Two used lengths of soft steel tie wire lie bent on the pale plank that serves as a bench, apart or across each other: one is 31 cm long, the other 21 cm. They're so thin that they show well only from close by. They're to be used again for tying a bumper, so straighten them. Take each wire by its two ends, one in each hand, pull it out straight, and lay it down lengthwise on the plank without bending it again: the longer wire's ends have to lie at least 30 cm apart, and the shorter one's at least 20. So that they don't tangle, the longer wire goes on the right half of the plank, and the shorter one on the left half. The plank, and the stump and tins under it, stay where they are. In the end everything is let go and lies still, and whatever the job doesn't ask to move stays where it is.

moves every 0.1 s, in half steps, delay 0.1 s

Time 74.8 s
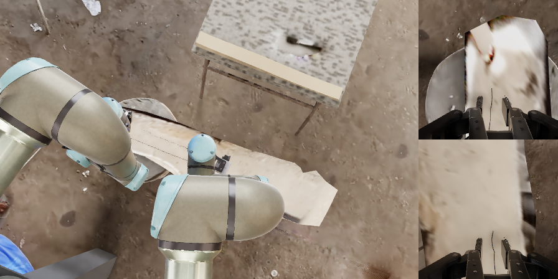C581 R495881291499600496457496410029 L431881315498600496532504595030

hold
hold
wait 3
R500500500500500500485 L500502500500500500485
R502502499500500500485 L502504499500500500485
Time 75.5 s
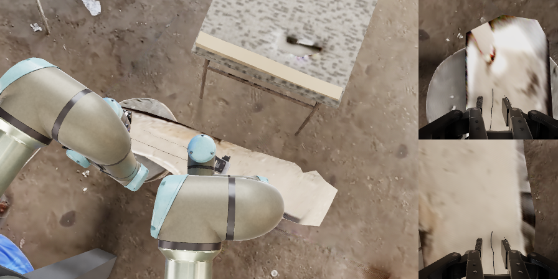C581 R495882290498600496457495410029 L430882314498600496532504595030

R502502499500500500486 L502506499500500500485
L503506501
L501504502
R501502502 L501504502
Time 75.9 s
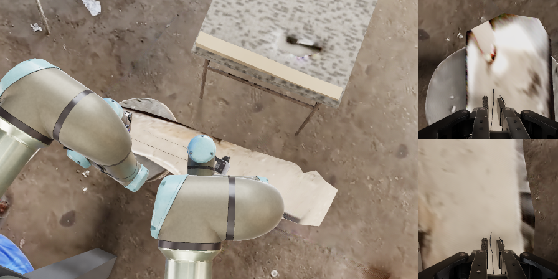C581 R495882290498600496457495410015 L431883314498600496532504595015

L500504500
R500504500 L500506500
R502502499 L500506500
L501504502
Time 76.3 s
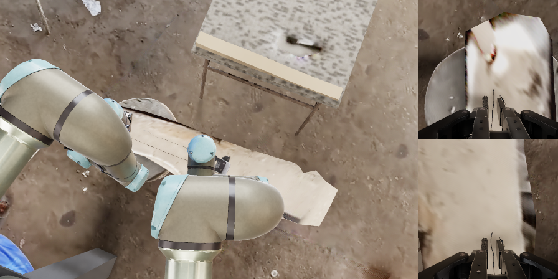C581 R495882290498600496457495410015 L430883314498600496532504595015

R502502499500498500492 L503504501500500500492
R500502500500498500492 L503504501500500500492
R500504500500498500492 L502506499500500500492
L500504500
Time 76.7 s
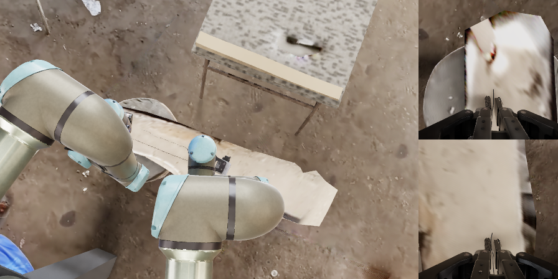C581 R495882290498600496458496409007 L431884314498600496532504595008

L500504500
R501502497
hold
R500502500
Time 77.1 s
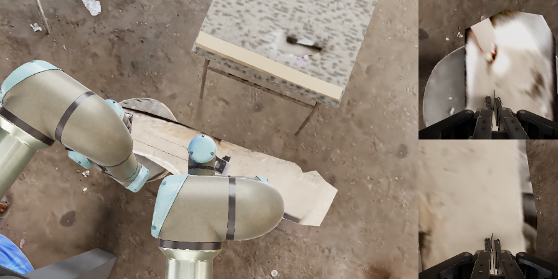C581 R495883290498600496458496409006 L431885314498600496532504595007

R500502500 L501502502
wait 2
R500502500
L500502500
hold
R501502502
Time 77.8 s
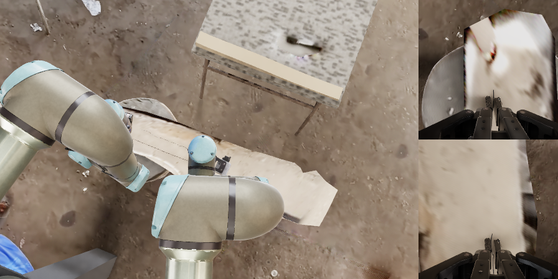C581 R495883290498600496458495409006 L431885314498600496532504595007

hold
L500502500
hold
R499502498
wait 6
R501502502 L500502500
L501504502
hold
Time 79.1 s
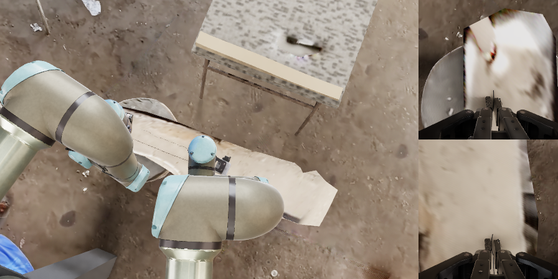C581 R495884290499600496458496409006 L431886314498600496532504595007

hold
hold
hold
hold
hold
hold
R500502500
hold
hold
hold
hold
hold
hold
L500502500
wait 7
R500502500500500500493 L500502500500502500493
R500502500500500500493 L500502500500502500493
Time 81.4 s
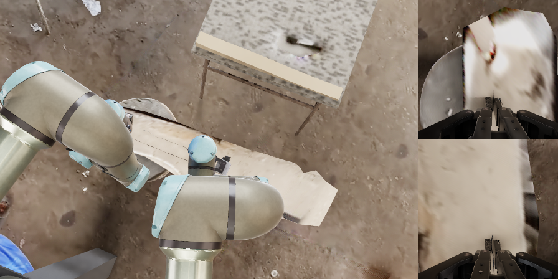C581 R495884290499600496458495409006 L431886314498600496532504595007

R500502500500500500494 L500502500500500500493
hold
hold
hold
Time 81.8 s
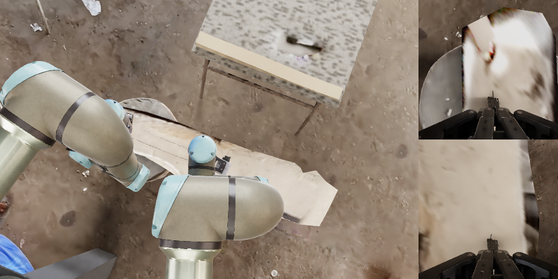C581 R495884290499600496458495409000 L431886314498600496532504595001

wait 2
R500496500 L499496498
R500490500 L499490498
R500482500502496499500 L500478500502502499500
R500476504506492499500 L504468505505504497500
R499472507508488498500 L504462505507506496500
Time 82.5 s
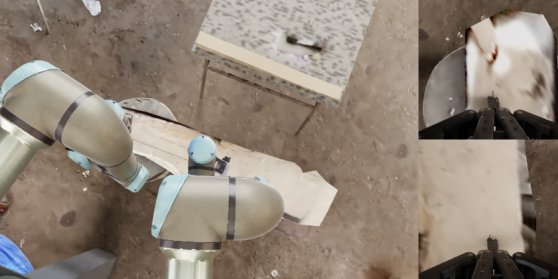C581 R495883289499600496459496409000 L431884313498600496532504595001

R496472506508488498500 L504462505507504496500
R496480506505492497500 L504474505
R498490505 L504486505
R498496505 L504496505
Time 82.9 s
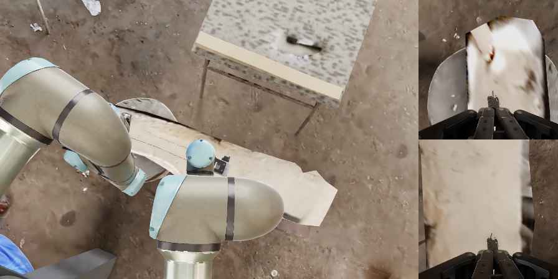C581 R495879290500600500465500406000 L431879313500600500534500594001

R500496504 L503496505
R500496504 L503496505
R500496504 L504496505
L504498503
hold
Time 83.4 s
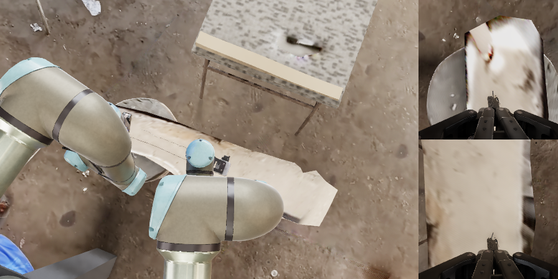C581 R495879290500600500465500406000 L431879314500600500534500594001

hold
hold
R500504500498502501522
R500506500498502501522
R500508500496504502521
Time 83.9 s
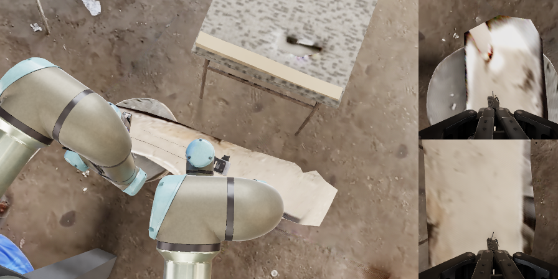C581 R495879291500600500465500406007 L431879314500600500534500594001

R500510496498504501508
R500510496496504502500
R500510496498504501500
R500510496496504502500
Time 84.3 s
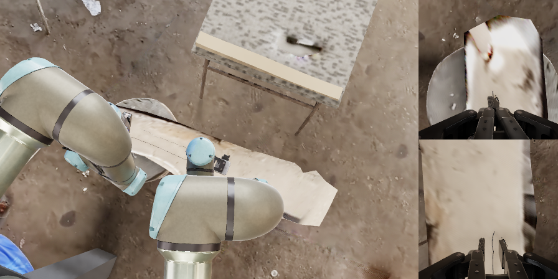C581 R495880291499600499463499407022 L431879314500600500534500594001

R502510495
R503510496497504499500
R502510495
R501510497497504499500
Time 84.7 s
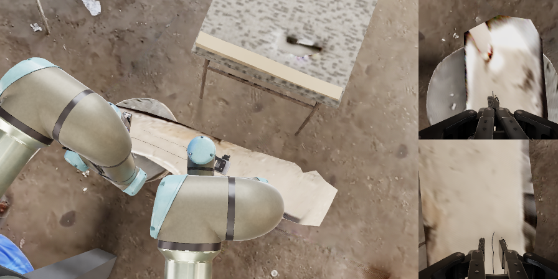C581 R495881291499600498461498408022 L431879314500600500534500594001

R499510494496504502500
R500510496496504502500
R500510496
R501508497
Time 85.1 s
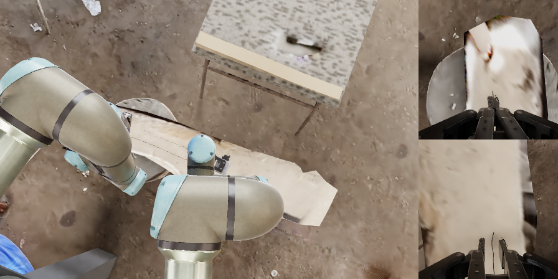C581 R495881291499600497459496409022 L431879314500600500534500594001

R500506496
R502504495
R502504495
R500504496
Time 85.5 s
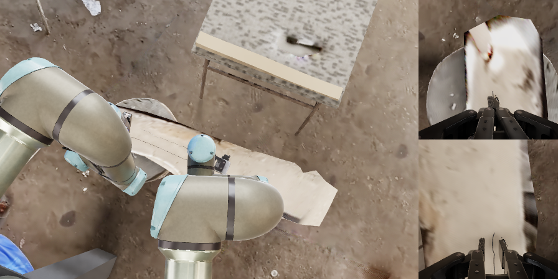C581 R495882291499600496459496409022 L431879314500600500534500594001

hold
hold
hold
hold
R498502501500502500484
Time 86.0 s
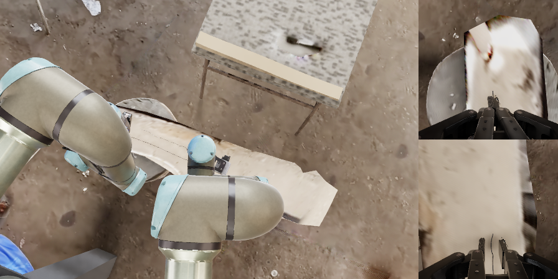C581 R495882290499600496459496409022 L431879314500600500534500594001

R499502503500502500484
R497504504500502500485
R496504502
R496504502
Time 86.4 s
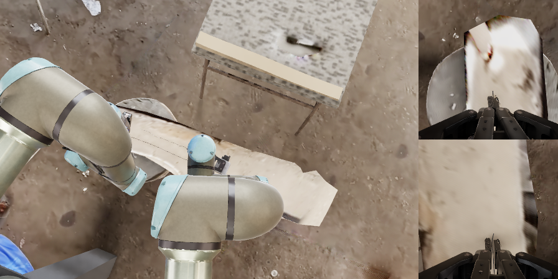C581 R495883291499600496458496409006 L431879314500600500534500594001

hold
hold
hold
R500502500
hold
hold
R500502500
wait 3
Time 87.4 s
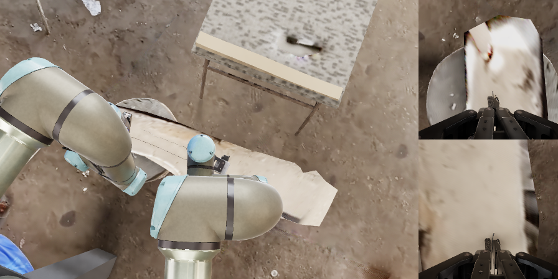C581 R494884291499600496458496409006 L431879314500600500534500594001

R500502500
hold
hold
hold
hold
hold
hold
hold
hold
R500502500
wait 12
R500502500
hold
hold
hold
hold
hold
hold
hold
R500502500500500500494
R500502500500500500494
R500502500500500500494
hold
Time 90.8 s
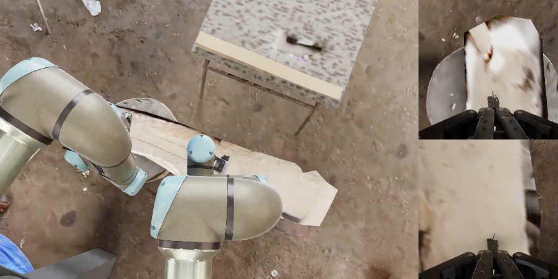C581 R494884291499600496458496409000 L431879314500600500534500594001

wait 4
R499498498
R499494498
R499494498
R500494500
R500494504503498496500
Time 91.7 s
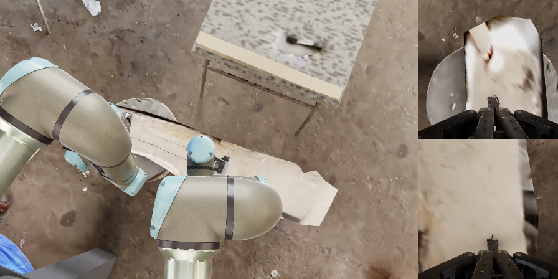C581 R494884290499600496458496409000 L431879314500600500534500594001

R500494504507496492500
R500496504508496494514
R501498502504498498506
R502502499500500500505
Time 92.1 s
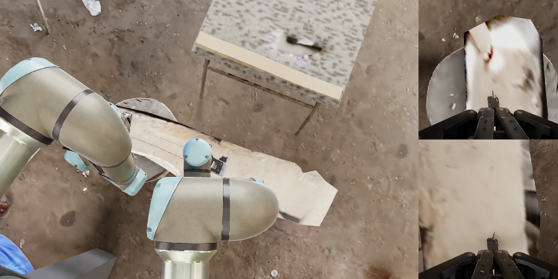C581 R494883291502600499459500409006 L431879314500600500534500594001

R502502499500500500493
R500502500
R499502498
hold
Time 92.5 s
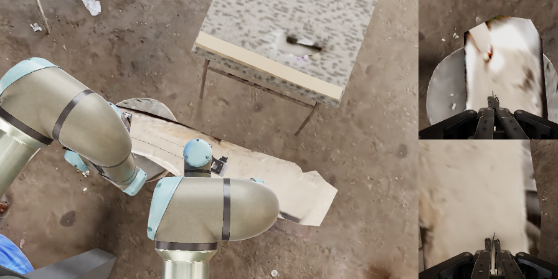C581 R494883291502600500459500409006 L431879314500600500534500594001

R500502500
hold
hold
hold
hold
R500502500
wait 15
R500502500
hold
hold
hold
hold
hold
hold
hold
R500502500500502500494
R500502500500502500494
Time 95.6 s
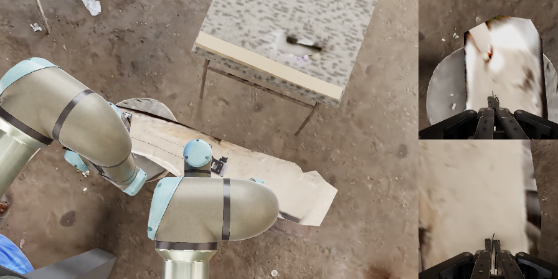C581 R494884291502600500460500409006 L431879314500600500534500594001

R500502500500500500494
hold
hold
hold
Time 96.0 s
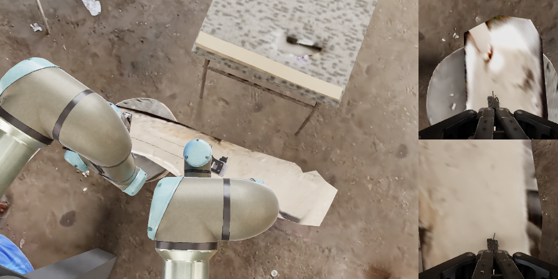C581 R494884291502600500460501409000 L431879314500600500534500594001

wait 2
R501498497
R501494497
R501494497
R500492500
R498494501500500500514
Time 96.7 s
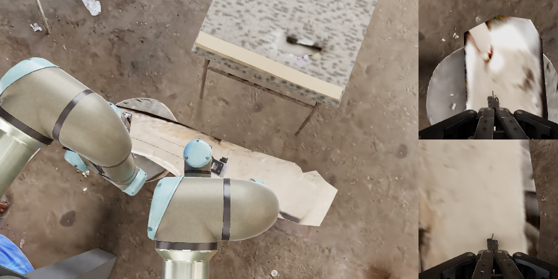C581 R494884290502600499460500409000 L431879314500600500534500594001

R498494501502500499506
R498496501502500499506
R498496501502500499493
hold
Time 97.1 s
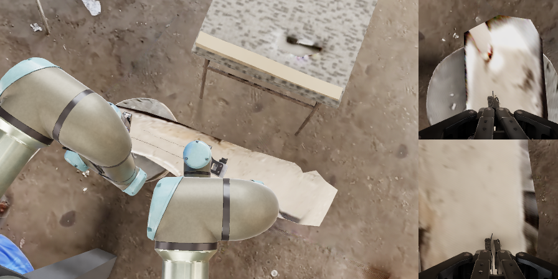C581 R494884290502600500460501409006 L431879314500600500534500594001

R500498500
R501500502
hold
R501502502
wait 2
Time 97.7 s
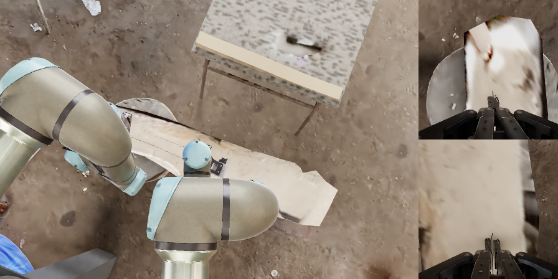C581 R494884290502600500460501409006 L431879314500600500534500594001

R499504498
R499504498
R499502498
R500502496
hold
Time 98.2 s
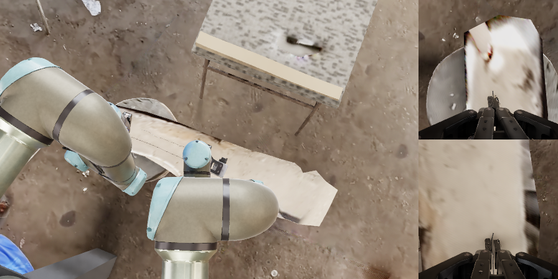C581 R494884290502600500460501409006 L431879314500600500534500594001

hold
hold
hold
hold
R500502500
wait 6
R501500502500502500494
R501500502500502500494
R501500502500500500494
